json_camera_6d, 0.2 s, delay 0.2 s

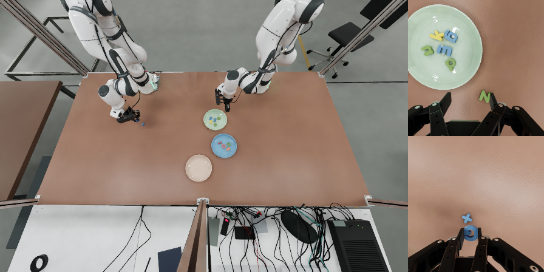R -550 -133 1083, 6 37 93, -92 38 -9, 29. L 180 -238 1105, 3 33 94, -6 -94 33, 75. Camera 1051, -1 -33 -94
{"right": {"position": [-0.550, -0.133, 1.083], "rotation": [0.381, 0.850, -0.364, -0.923, 0.375, -0.090], "gripper": 0.029}, "left": {"position": [0.180, -0.238, 1.105], "rotation": [-0.998, 0.068, 0.003, -0.063, -0.943, 0.327], "gripper": 0.075}}

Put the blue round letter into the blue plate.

{"right": {"position": [-0.474, -0.106, 1.069], "rotation": [0.355, 0.848, -0.393, -0.931, 0.358, -0.067], "gripper": 0.000}, "left": {"position": [0.207, -0.261, 1.119], "rotation": [-0.992, -0.114, 0.059, 0.127, -0.935, 0.331], "gripper": 0.074}}
